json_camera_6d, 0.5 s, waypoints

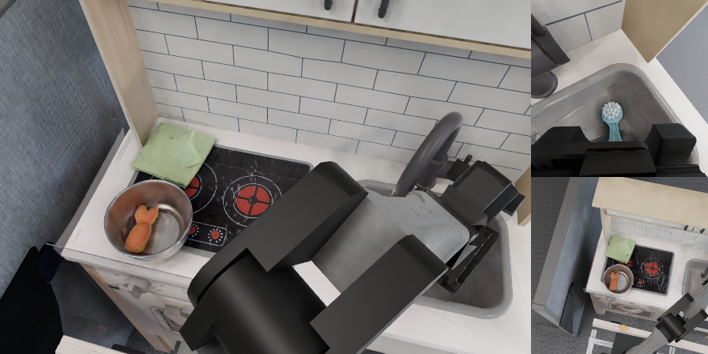R 255 144 662, 46 24 86, 68 53 -51, 39. Camera 648, 0 -55 -83
{"arm": {"position": [0.255, 0.144, 0.662], "rotation": [0.573, -0.815, -0.083, 0.679, 0.529, -0.510], "gripper": 0.039}}

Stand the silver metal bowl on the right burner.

{"arm": {"position": [0.186, 0.134, 0.537], "rotation": [0.569, -0.818, -0.087, 0.689, 0.532, -0.493], "gripper": 0.040}}
